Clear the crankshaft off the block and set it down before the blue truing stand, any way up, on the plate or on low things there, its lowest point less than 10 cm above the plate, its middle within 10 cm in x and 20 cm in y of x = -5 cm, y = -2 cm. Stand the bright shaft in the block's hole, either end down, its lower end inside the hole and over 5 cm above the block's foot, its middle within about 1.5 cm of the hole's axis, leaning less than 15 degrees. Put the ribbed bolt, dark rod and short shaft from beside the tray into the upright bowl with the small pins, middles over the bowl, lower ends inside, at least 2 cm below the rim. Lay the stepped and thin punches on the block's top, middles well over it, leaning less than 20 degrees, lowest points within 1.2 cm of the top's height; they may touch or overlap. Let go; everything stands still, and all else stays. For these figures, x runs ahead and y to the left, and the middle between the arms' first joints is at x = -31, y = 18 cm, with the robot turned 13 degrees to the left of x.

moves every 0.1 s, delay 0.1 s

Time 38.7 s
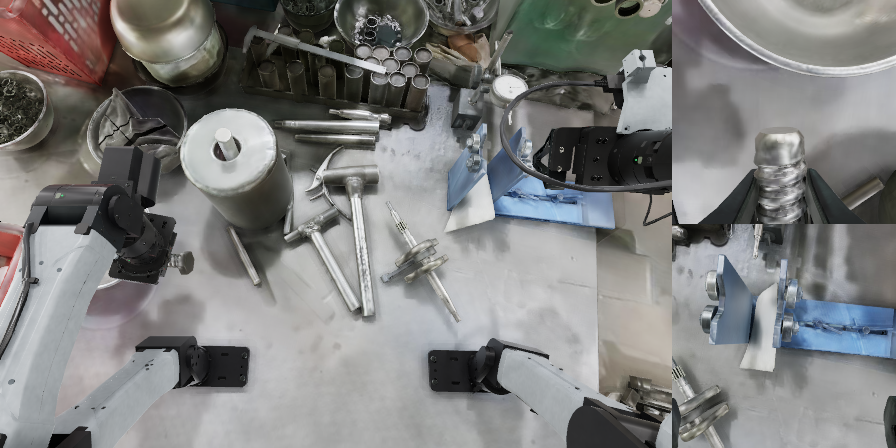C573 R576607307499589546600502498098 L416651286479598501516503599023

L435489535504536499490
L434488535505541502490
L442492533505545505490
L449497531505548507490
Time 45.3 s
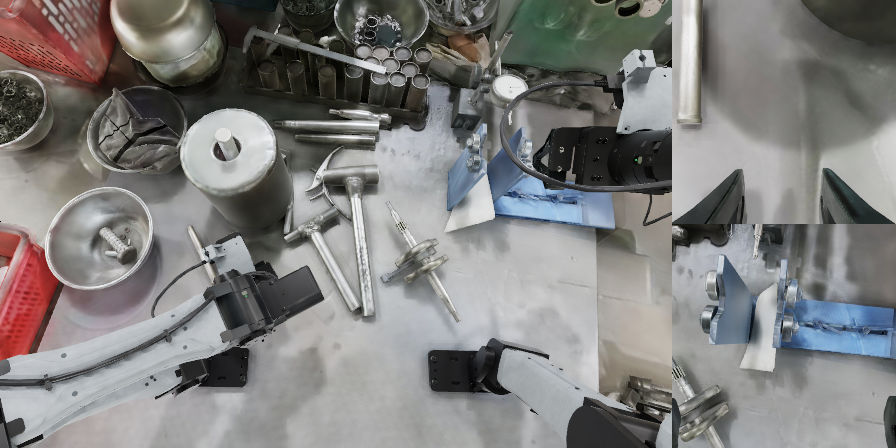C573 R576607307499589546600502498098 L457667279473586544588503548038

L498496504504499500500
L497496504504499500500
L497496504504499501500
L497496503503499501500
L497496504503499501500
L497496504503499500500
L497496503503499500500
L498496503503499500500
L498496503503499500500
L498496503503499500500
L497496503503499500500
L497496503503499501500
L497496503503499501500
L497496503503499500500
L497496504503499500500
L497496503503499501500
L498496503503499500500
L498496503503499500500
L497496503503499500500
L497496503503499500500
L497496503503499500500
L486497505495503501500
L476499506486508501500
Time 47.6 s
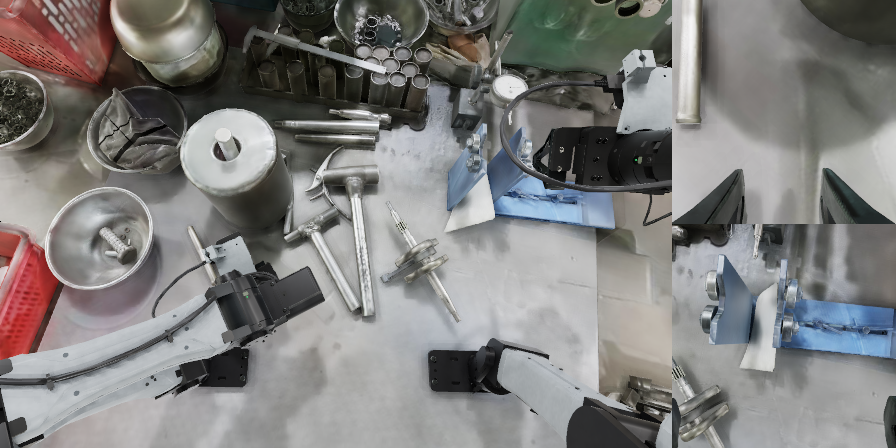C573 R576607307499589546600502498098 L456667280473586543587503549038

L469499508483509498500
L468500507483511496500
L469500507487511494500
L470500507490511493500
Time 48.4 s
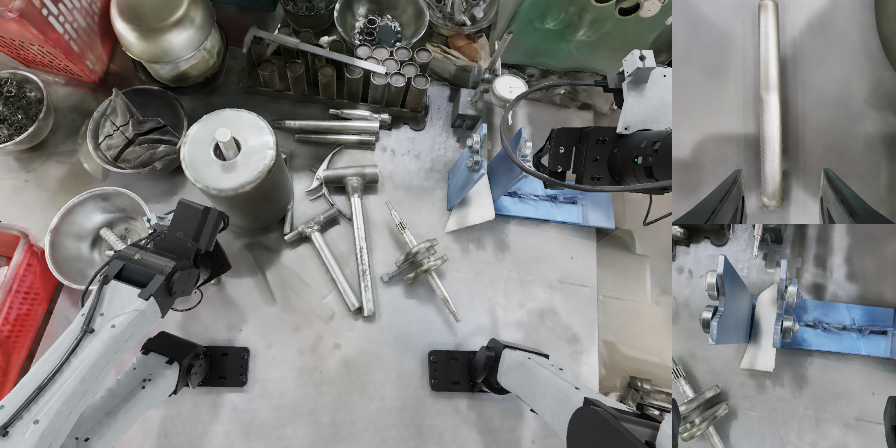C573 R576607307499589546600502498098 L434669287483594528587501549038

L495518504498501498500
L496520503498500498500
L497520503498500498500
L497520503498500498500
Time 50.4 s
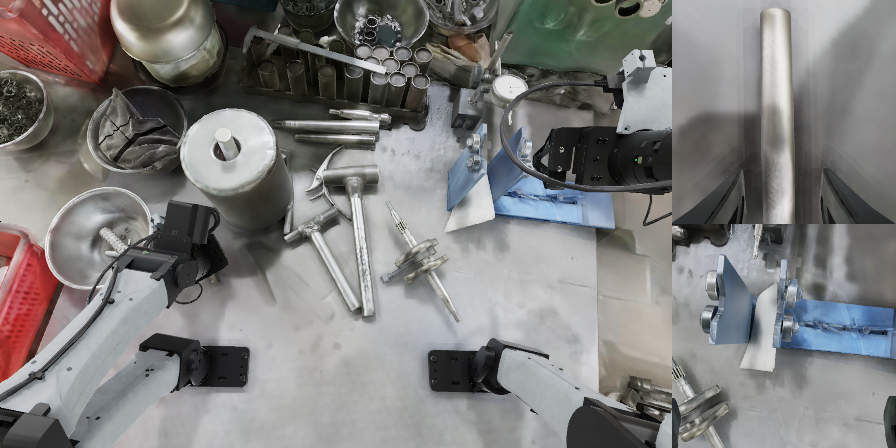C573 R576607307499589546600502498098 L431679291484595528587501549038

hold
L500501500
L500502499499500500500
L500502499499500500463
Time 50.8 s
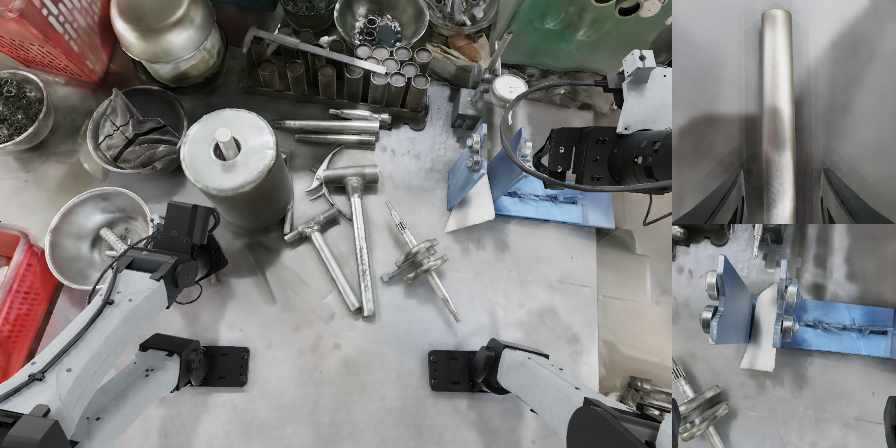C573 R576607307499589546600502498098 L431679290484595528587501549038

L501501500499500500463
L501501500499500500487
L501501501499500500488
L500501500499500500488
L500501501499500500488
L499484502500499500490
L498466502502499500490
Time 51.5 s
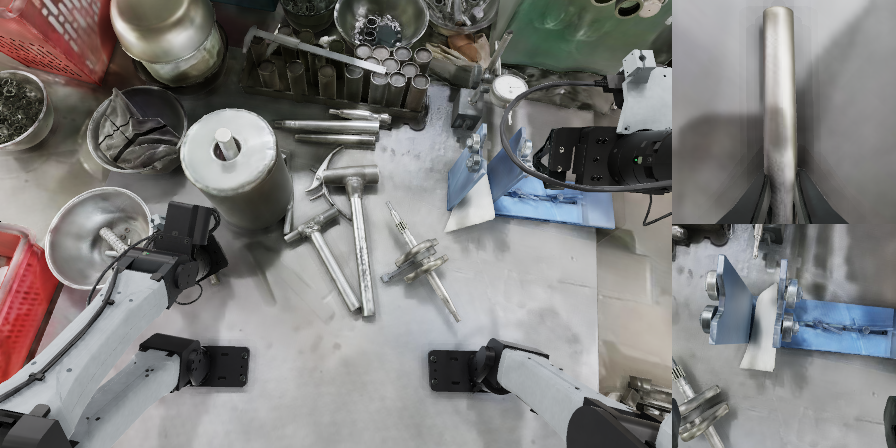C573 R576607307499589546600502498098 L431679290483595527587502549013

L498445506504499499490
L499429517509499499490
L493429521510496499490
L485437519508493499490
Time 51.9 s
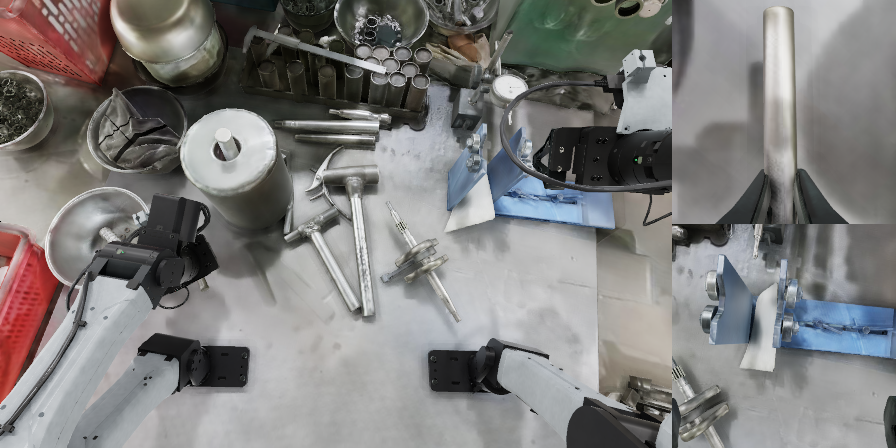C573 R576607307499589546600502498098 L429661287482595524587504550013

L463452523506487499490
L446462527505482499490
L435476529503483499490
L432485530503487499490
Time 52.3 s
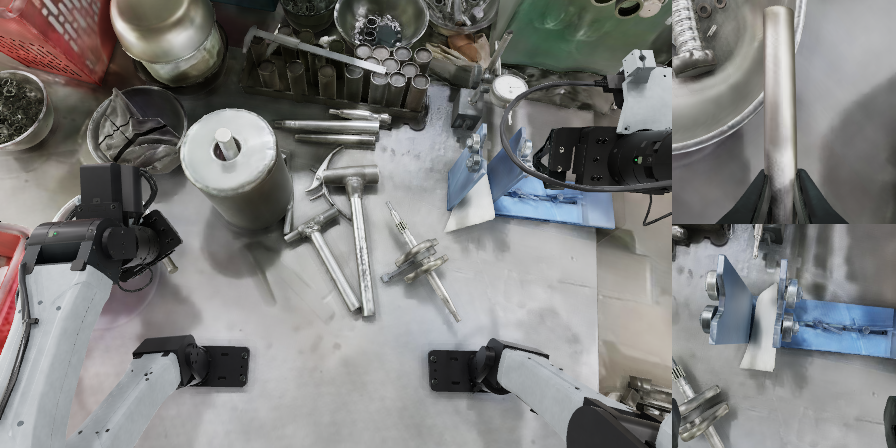C573 R576607307499589546600502498098 L414653292477595521574503567013

L440496529504493499490
L448503527505498499490
L466516521504500499490
L478524517505500498490
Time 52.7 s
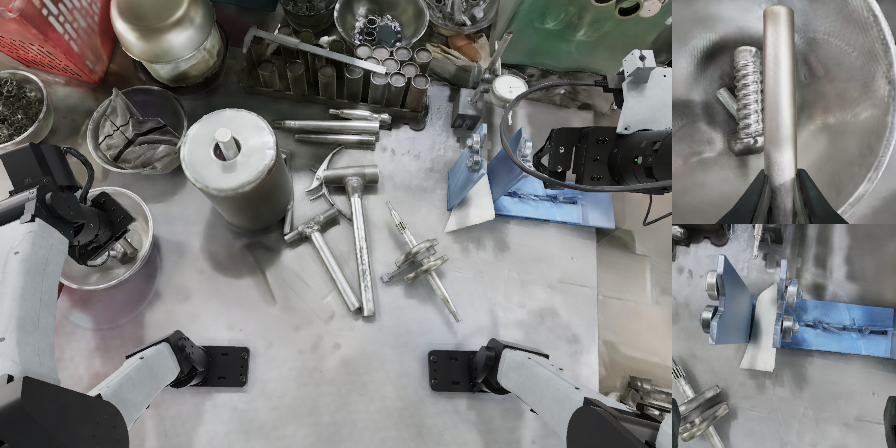C573 R576607307499589546600502498098 L395656299475595521567502574013

L491530511504501497490
L498538501500500495490
L501530500500500496490
L500520501501500497490
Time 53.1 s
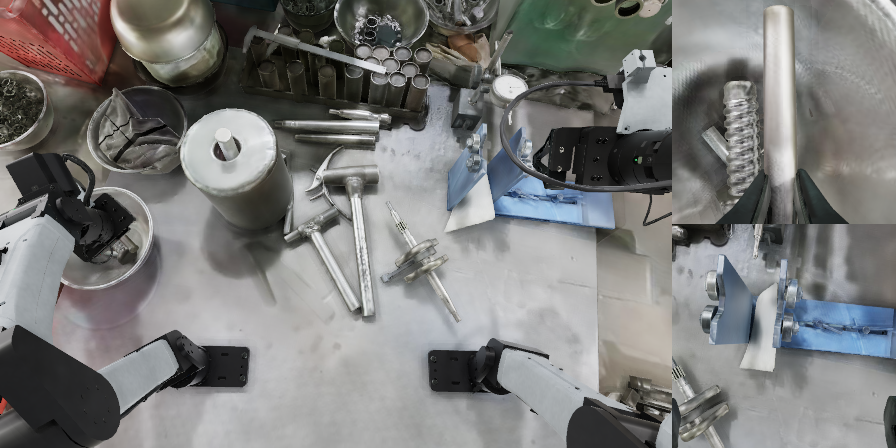C573 R576607307499589546600502498098 L393667301476594523567499574013

L500509503501500499490
L499503504500501501490
L499501504500500501514
L498500503500500501513
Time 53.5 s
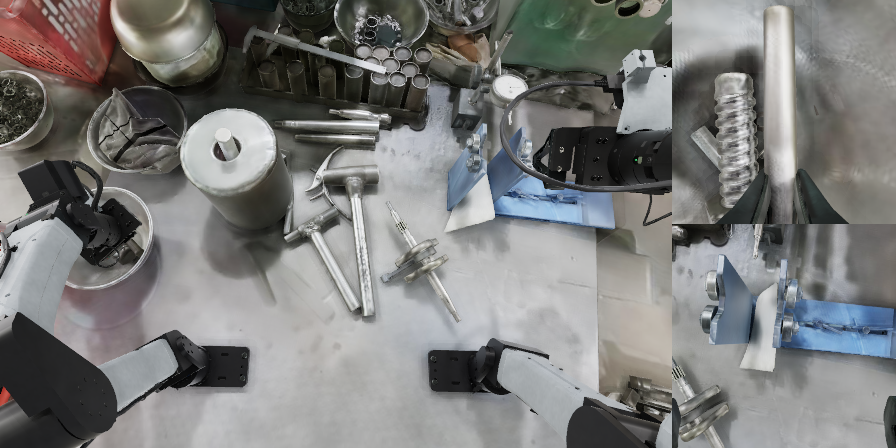C573 R576607307499589546600502498098 L393669301476594523568500574015

L498500503500500500510
L499501503
L499501503
L499501503
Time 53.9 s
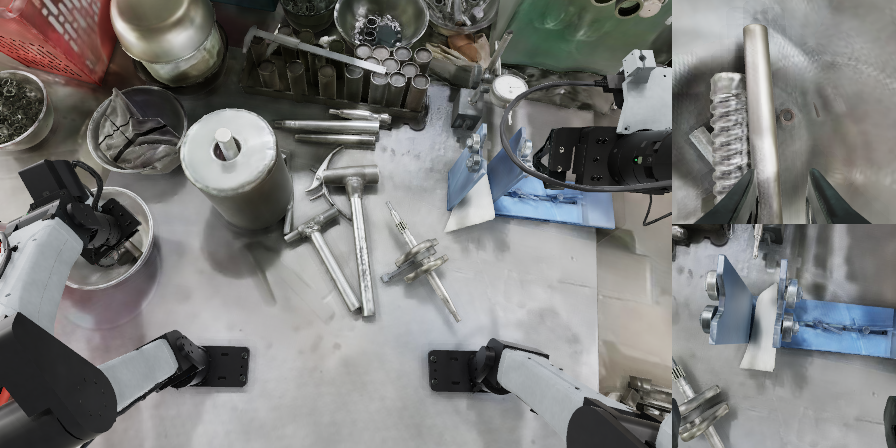C573 R576607307499589546600502498098 L393669301475594523568500574025

L500502502
L501504501499500498500
L501504501
L501503501
L500502502
L500501502
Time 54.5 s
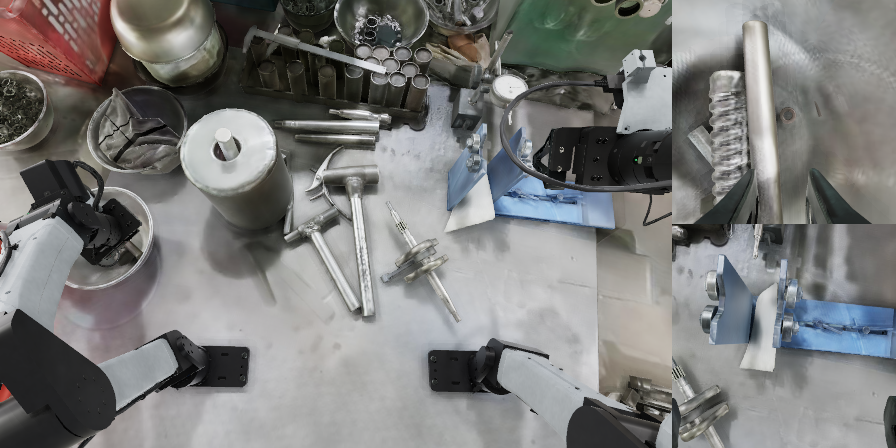C573 R576607307499589546600502498098 L393670300476595522568501574025

L500501502
L500501502
L500501502
L500501502
L500501502
L500501502
L500500502
L500499502
L500498503
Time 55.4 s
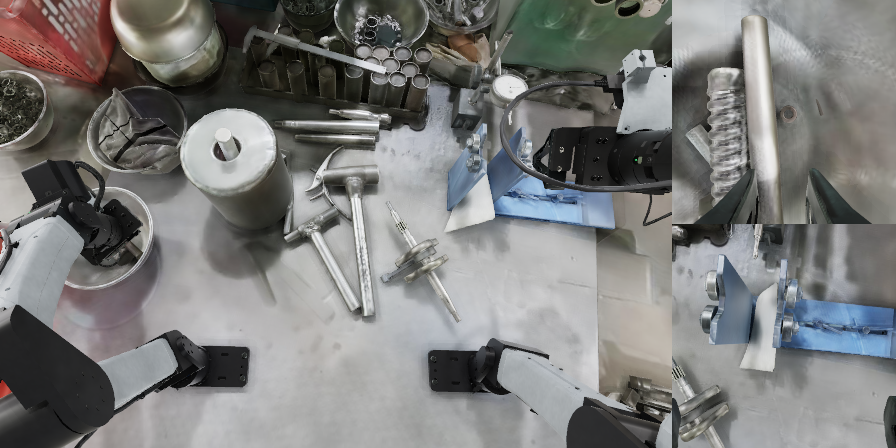C573 R576607307499589546600502498098 L393671300476595521568501574025

L501498503
L501498503
L500498503
L500498502
L500498502
L500498503
L500498503
L500498503
L500498503
L500498503
L500498503
L500498503
L501483501
L503468499
L509449498503502502500
L514436499506504504500
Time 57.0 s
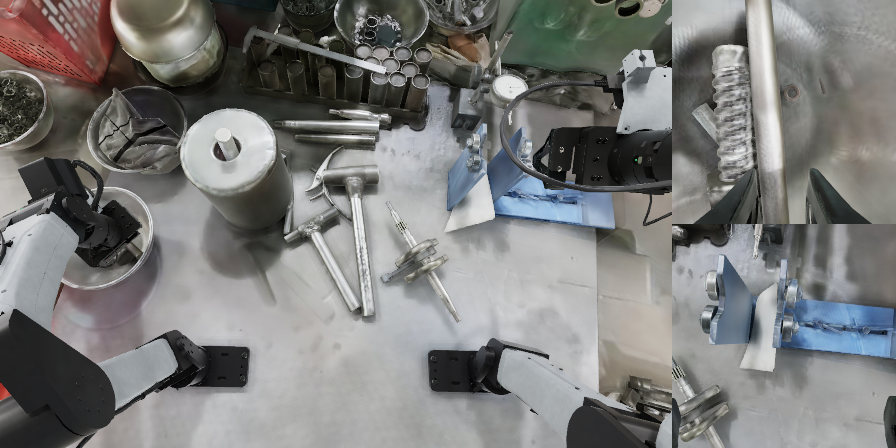C573 R576607307499589546600502498098 L396665297480597516568502573025

L532448495506517506500
L546466490504528507500
L555482483501536507500
L556495478498539507500
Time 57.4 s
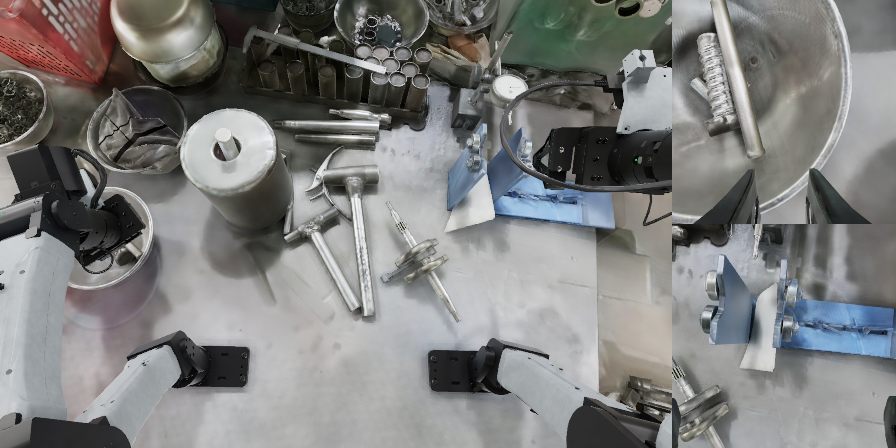C573 R576607307499589546600502498098 L413650295482594528588502548025

L553501477497540507500
L549503479497540508500
L545502483498540508500
L543503485498540508500
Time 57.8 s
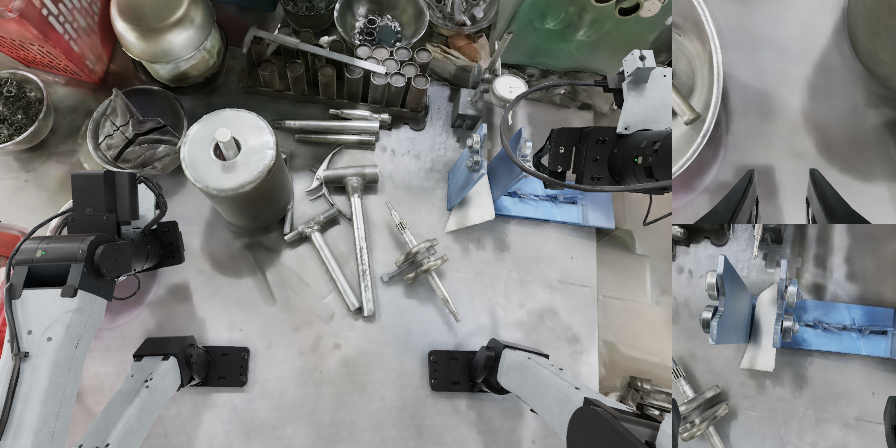C573 R576607307499589546600502498098 L430648290491594533599507508025

L542504488499539508500
L541504489499539508500
L542504491500539508500
L542504494501540508500
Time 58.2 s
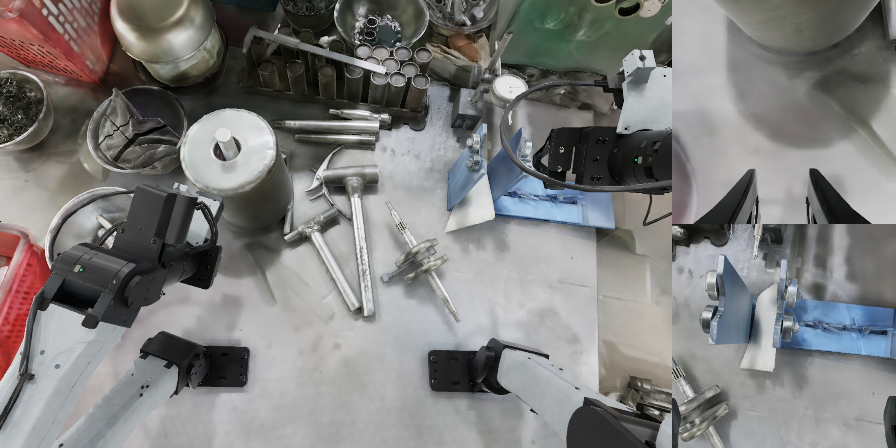C573 R576607307499589546600502498098 L446648286501594535592512463025

L546503499502540508500
L550501503503540508500
L558498509504540507500
L564494515506541506500
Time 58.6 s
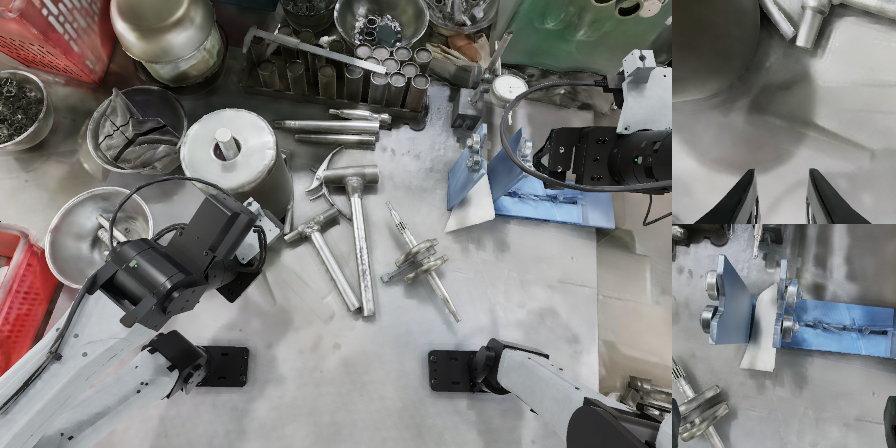C573 R576607307499589546600502498098 L464650286510594532565518426025

L567494526507539507495
L568496533507538508495
L556499545507531509500
L544501553507525509500
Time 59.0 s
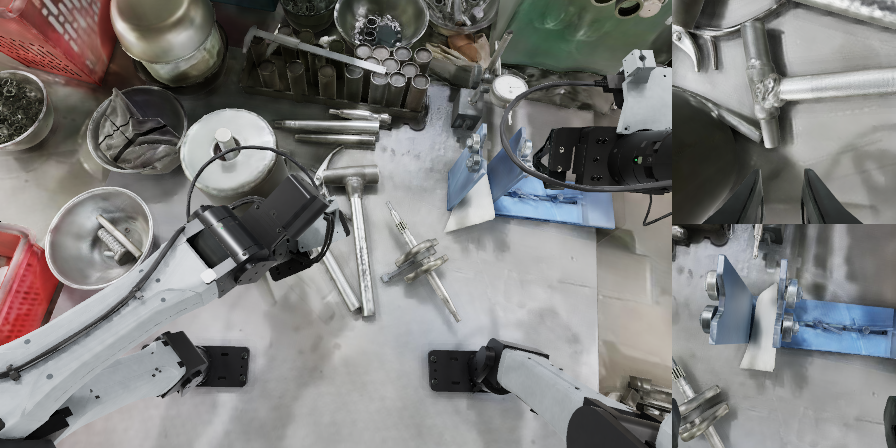C573 R576607307499589546600502498098 L486651296515594531531525408021

L526502561507518508500
L513502568507513507500
L500503570506510507500
L495504571506509507500
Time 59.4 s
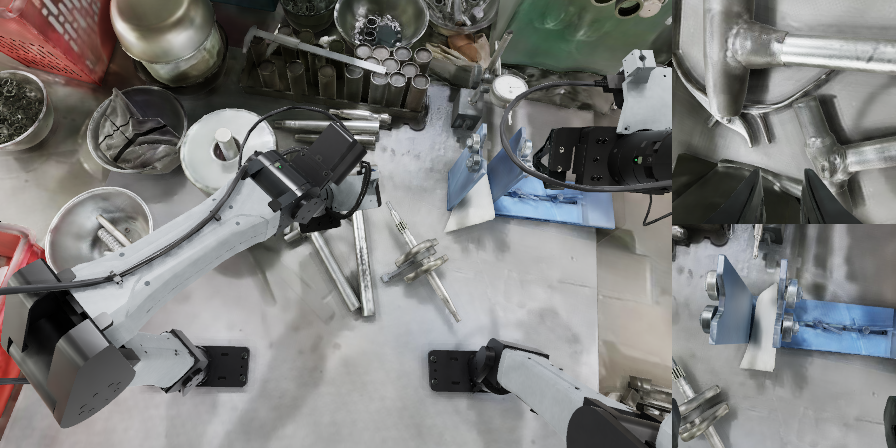C573 R576607307499589546600502498098 L493654317512593533515532406021

L493505571506508507500
L492505571505508507500
L492503572505508507500
L490502573505509506500
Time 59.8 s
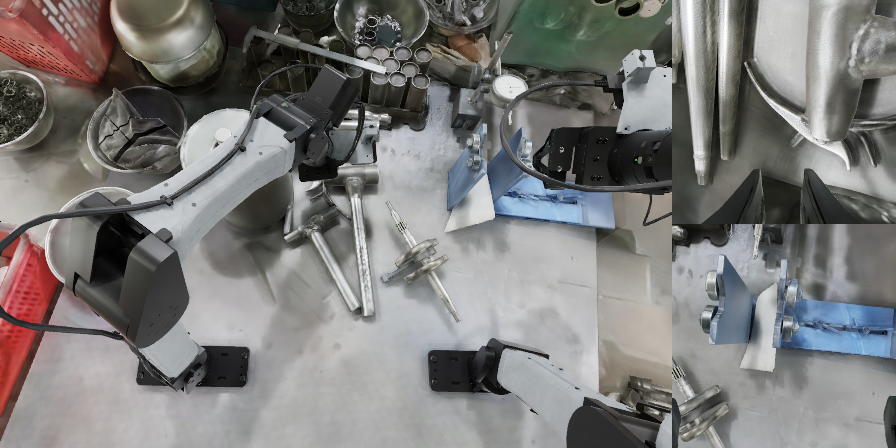C573 R576607307499589546600502498098 L492656341508593537507536407021

L489503570505509506500
L490504566504510506500
L496509552504510505500
L501514541504511504500
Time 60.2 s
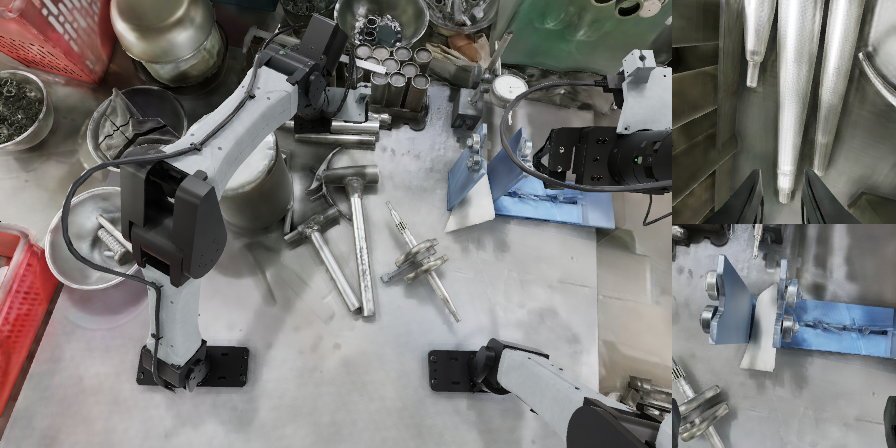C573 R576607307499589546600502498098 L489659365506591541497541409021

L504515525502509503500
L505514517501507502500
L504513505500505502500
L504513497499504503500
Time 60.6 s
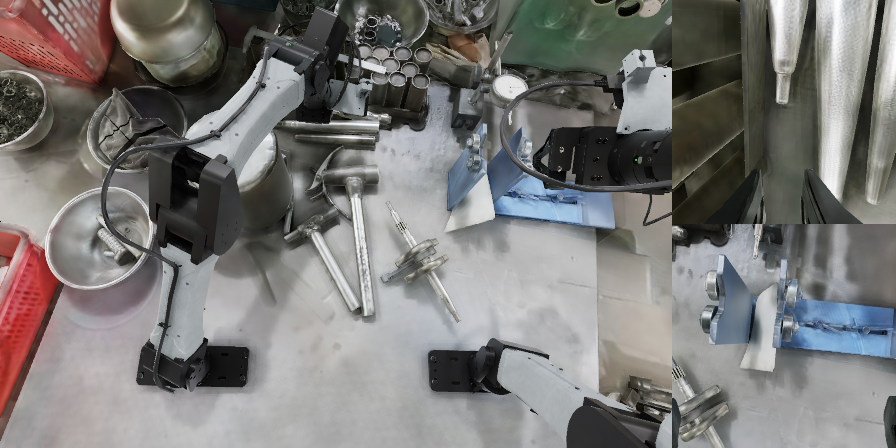C573 R576607307499589546600502498098 L490664369506591541489541410021

L503510496499502502500
L500510495498501502500
L500510495
L500510496
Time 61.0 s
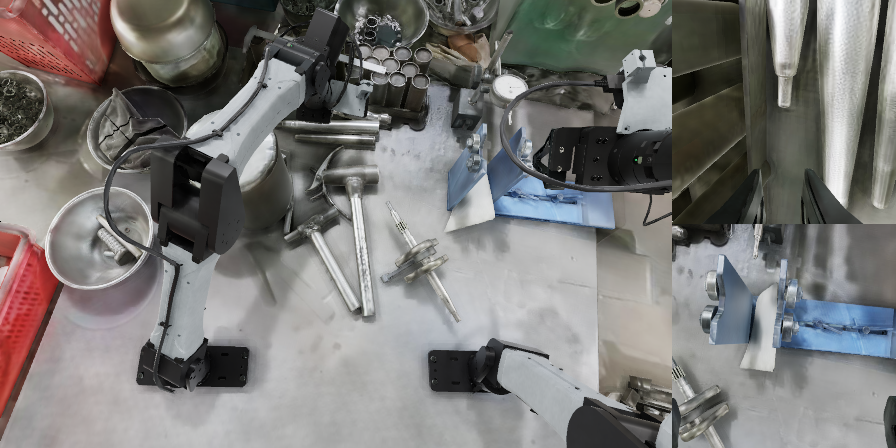C573 R576607307499589546600502498098 L490664369506591541487542410021

L500510496
L500510496
L500510496
L500510496
L500510496
L500510496
L500510496
L500510496
L500509497
L499505498
hold
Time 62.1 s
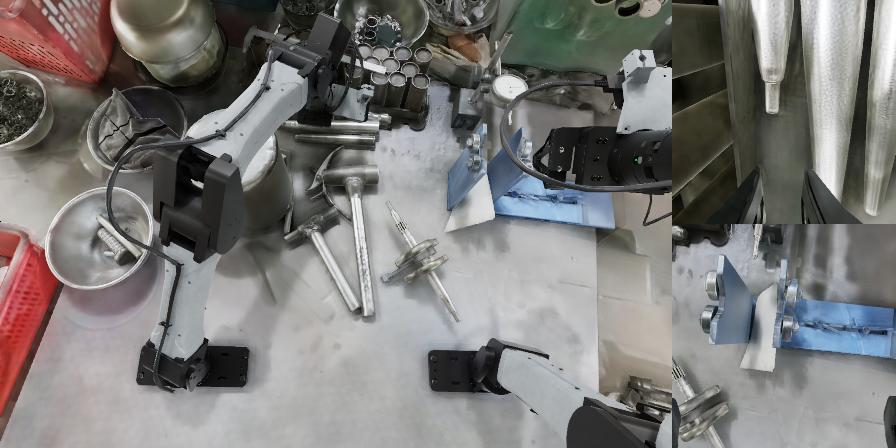C573 R576607307499589546600502498098 L490666368505592539486539409021

hold
L500498501
L500498501
L500498501
hold
hold
L500498501
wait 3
L505505507503503500500
L511512513505506501500
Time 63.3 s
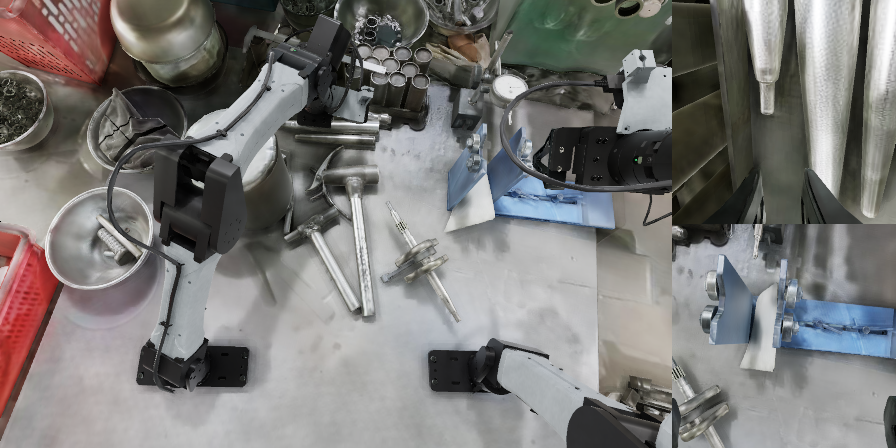C573 R576607307499589546600502498098 L491666369506591541487541410021

L511521512503505501500
L509526507501503501500
L507521508
L506516508502501499500
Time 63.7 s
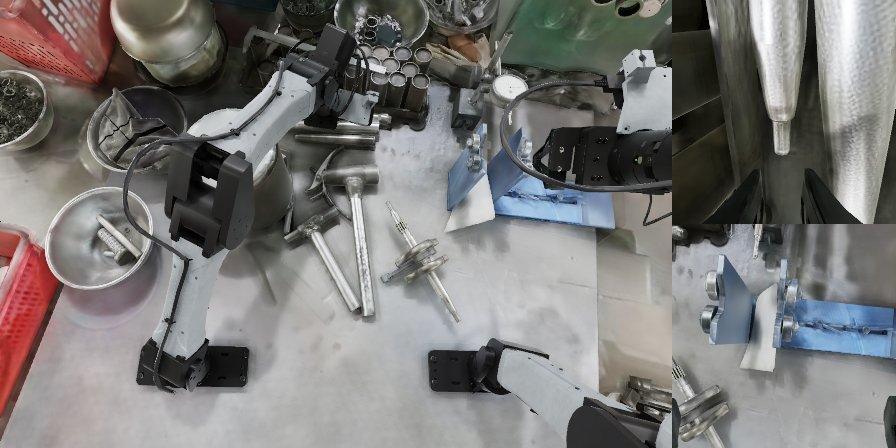C573 R576607307499589546600502498098 L495674373507589544483545412021

L506514508
L506512507502501499500
L504507504
L503501503
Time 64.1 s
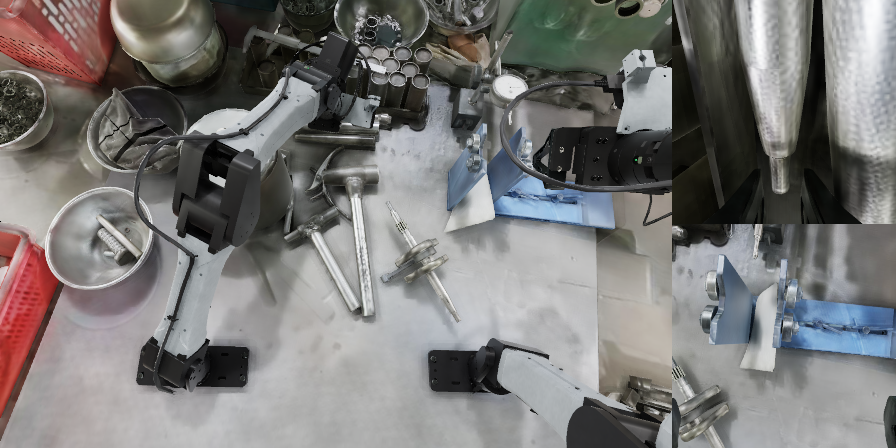C573 R576607307499589546600502498098 L495678374507589545483545413020

L502501503
L502501503
L502501503
L502501503
L502501503
L502501503
L502504503
L502506503500500500500
L502506503500500500481
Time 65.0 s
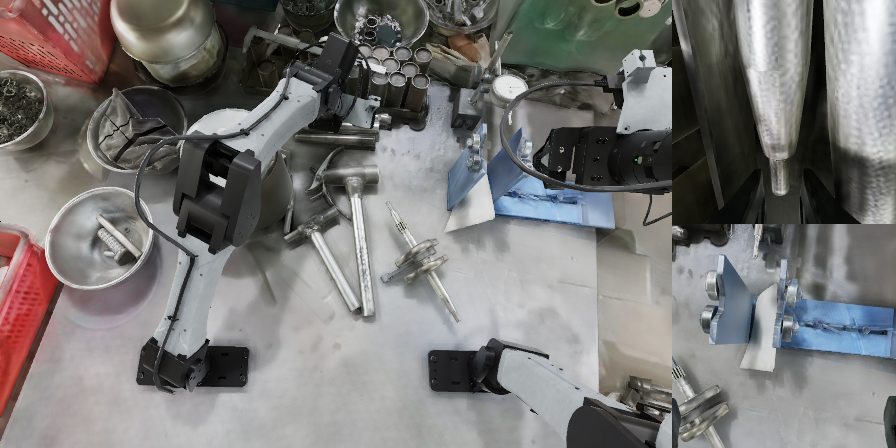C573 R576607307499589546600502498098 L496678374507589545483546413020

L501504503501500499481
L501500503501500499493
L501501502500500499493
L501500501500500499493
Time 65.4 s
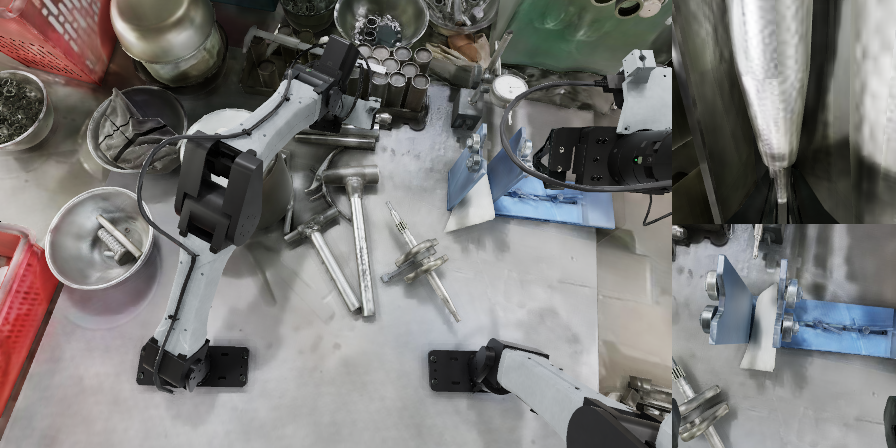C573 R576607307499589546600502498098 L496679375507589546482546413008

L502475505505500497493
L504449510510500495493
L505431511513500493493
L505414511516500491493
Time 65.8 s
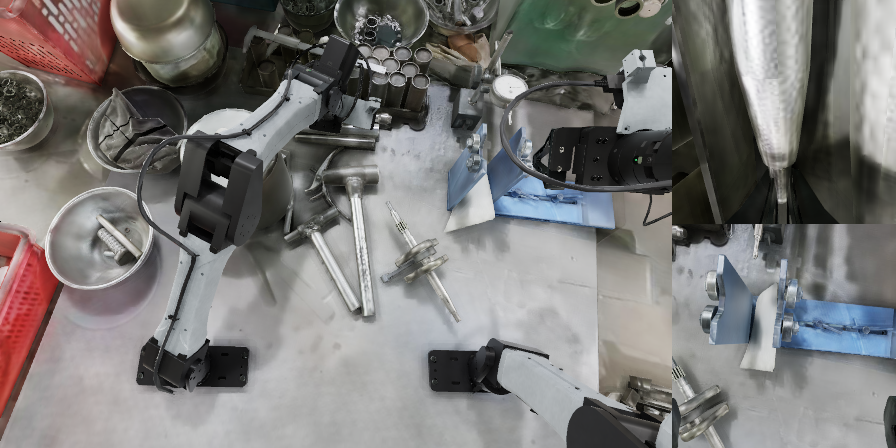C573 R576607307499589546600502498098 L496679375507589546482546413008

L506404497515501491493
L506400483514503491493
L506415458508506493493
L506435438503509496493
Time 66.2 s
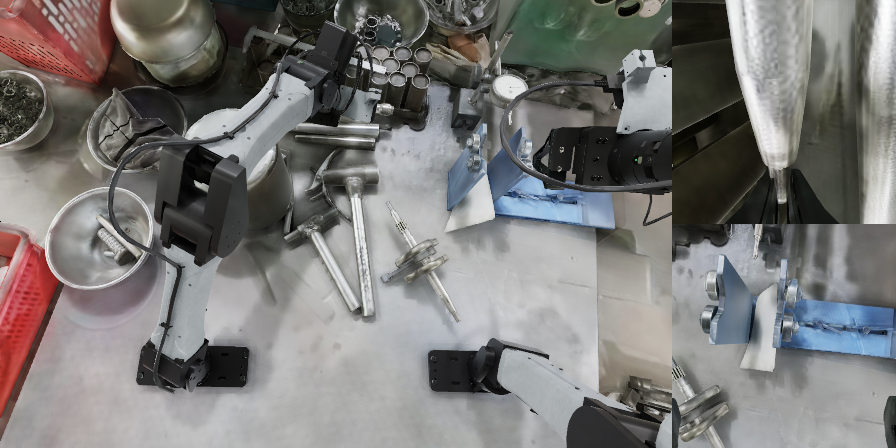C573 R576607307499589546600502498098 L495662369510586551481552417008

L506451427499511498493
L506459423497513498493
L505460423496513498493
L504459424496514497493
